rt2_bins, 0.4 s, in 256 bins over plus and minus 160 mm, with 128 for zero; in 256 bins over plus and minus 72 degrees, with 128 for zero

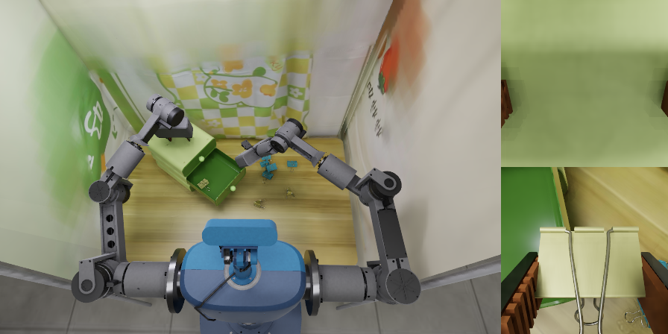R 489 18 199, 35 40 -85, 65 -76 -9, 38. L 547 279 235, 21 0 -98, 1 -100 1, 68. Camera -116 -37 1232, 47 3 -88, 2 -100 -2

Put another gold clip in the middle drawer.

0 133 197 114 138 107 140 170 128 128 128 128 128 128 0
